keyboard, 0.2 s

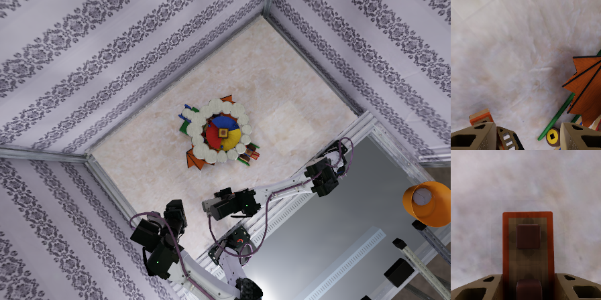R -41 890 -131, -46 88 -13, -28 -1 96, 31. L -178 770 -136, 3 89 45, -12 -45 89, 41. Camera 950, -1 99 11, 100 1 0

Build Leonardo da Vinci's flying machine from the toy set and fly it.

R> r26 w17 e1 j1 x31
